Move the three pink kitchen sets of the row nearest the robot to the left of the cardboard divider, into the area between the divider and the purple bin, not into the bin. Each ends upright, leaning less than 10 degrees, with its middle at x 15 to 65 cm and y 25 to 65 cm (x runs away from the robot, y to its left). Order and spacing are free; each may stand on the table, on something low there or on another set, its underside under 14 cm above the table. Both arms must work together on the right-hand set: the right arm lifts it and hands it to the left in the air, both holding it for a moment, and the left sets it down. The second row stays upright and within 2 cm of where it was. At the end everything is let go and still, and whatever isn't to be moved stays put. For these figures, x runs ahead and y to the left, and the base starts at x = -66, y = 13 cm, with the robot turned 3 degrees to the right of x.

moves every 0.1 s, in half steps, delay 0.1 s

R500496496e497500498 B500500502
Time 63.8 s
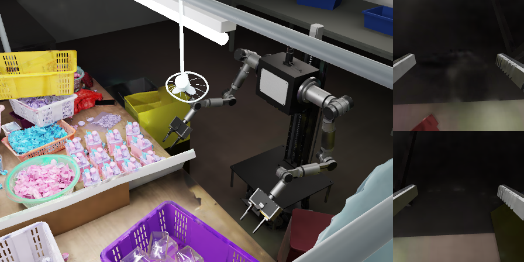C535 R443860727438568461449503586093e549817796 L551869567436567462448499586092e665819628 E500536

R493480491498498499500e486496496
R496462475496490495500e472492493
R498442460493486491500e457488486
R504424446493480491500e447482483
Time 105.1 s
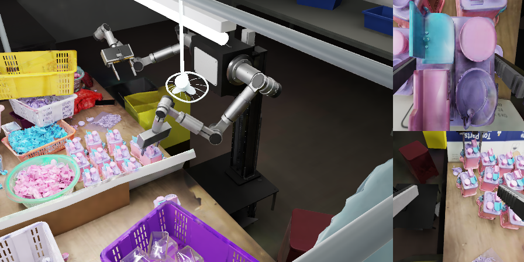C535 R396731709540564434415500448092e404737762 L429788621473591533576499565077e509750596 E500536

L522346443508500502490e471430439
L539300430506502506490e469404423
L557294431500506507490e474394426
L561330443497508510490e484406441
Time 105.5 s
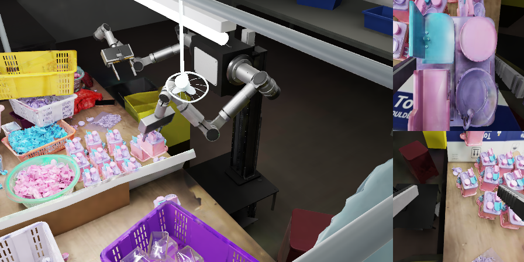C535 R396731709540564434415500448092e404737763 L437751608472588537577498563077e504736586 E500536

L546390462495504509490e495438462
L518458485e498474485
L504492498
hold
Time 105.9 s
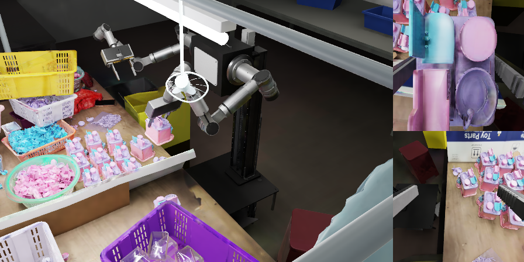C535 R396731709540564434415500447092e404737762 L443736603469588536578503562077e504726578 E500536

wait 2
L508506463501494498490e511502486
L537518375499480497490e544512449
L580528287497464498490e582522413
L620526253494454499490e605522404
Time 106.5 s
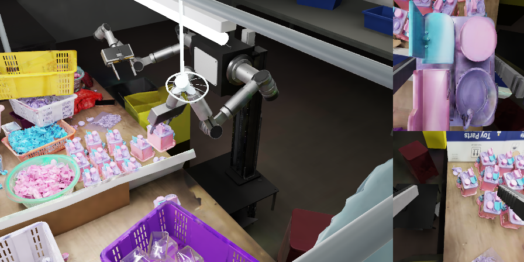C535 R396731709540564434415500448092e404737763 L450740579465589531569502572077e511728571 E500536

L633516281491458499490e604514417
L598506365494474499490e572506449
L544502445498488499490e530502481
L509500489
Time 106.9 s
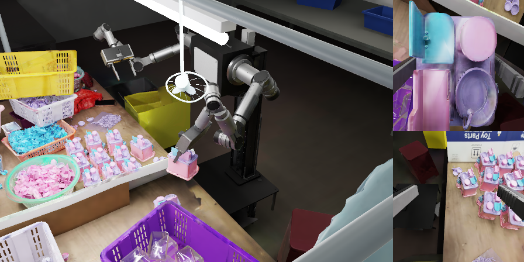C535 R396731708540564434415500447092e404737762 L471742548461590519552505585077e526731558 E500536

hold
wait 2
L503514495e509510501
L511552478506496501490e531532500
L526598457512492500490e557558502
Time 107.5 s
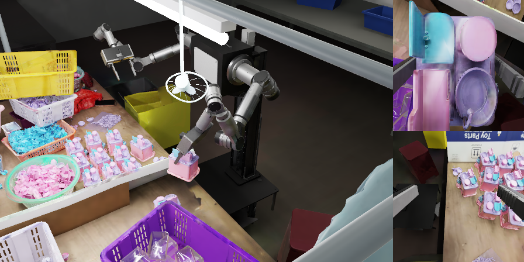C535 R396731709540564434415500447092e404737762 L471744546460589520552505585077e529733558 E500536

L547634437513488498490e582570502
L571656423511484497490e601574506
L598666414505482496490e612568511
L616658413500482493490e615556514
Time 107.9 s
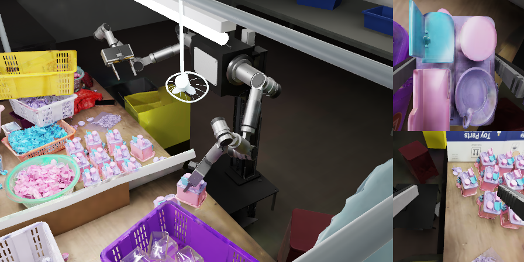C535 R396731709540564434415500448092e404737763 L485777530458588522543498590077e548747559 E500536

L622634423495484492490e603538514
L606600442495488492490e580524514
L569558462494492494490e549510508
L528520488e519504504
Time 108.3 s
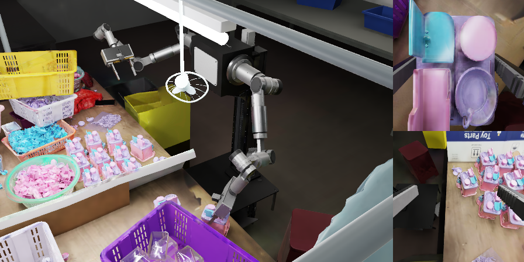C535 R396731709540564434415500448092e404737763 L505799518461590516535498594077e565754562 E500536

L505502499
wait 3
L500504500
L500506500
L500508500
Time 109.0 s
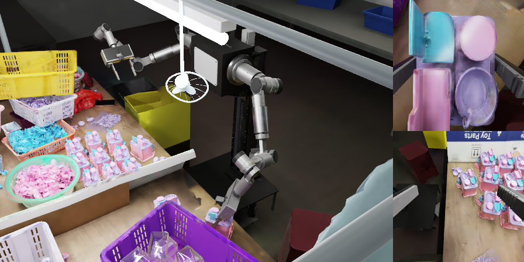C535 R396731709540564434415500447092e404737762 L507800516461591514534500594077e567755563 E500536

L501508498
L500508500
L500508500
L500508500
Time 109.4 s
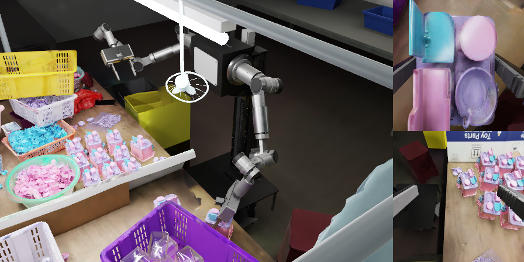C535 R396731709540564434415500447092e404737762 L507802516460591514534500594077e567755563 E500536

L500508500
L500508500
L500504500
hold
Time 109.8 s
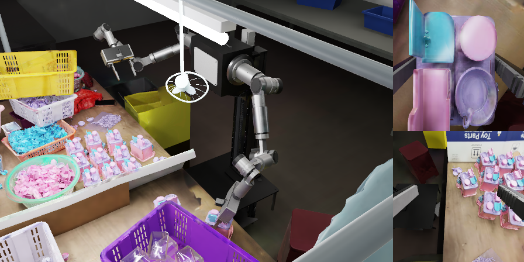C535 R396731709540564434415500447092e404737762 L507803516460591514534500594077e568756563 E500536

hold
hold
hold
L500500500500500500515
L500500500500500500515
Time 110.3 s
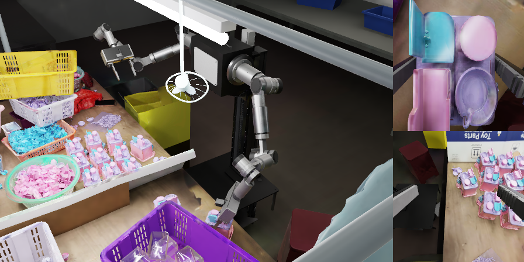C535 R396731709540564434415500447092e404737762 L508803516461591515534500594078e568756563 E500536

L500500500500500500512
hold
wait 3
L500488500
L500476500
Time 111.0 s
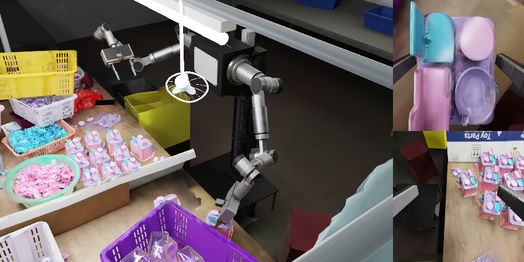C535 R396731709540564434415500447092e404737762 L507803516461591515534500594091e567755563 E500536

L500470500
L498470499
L498472499
L500470500
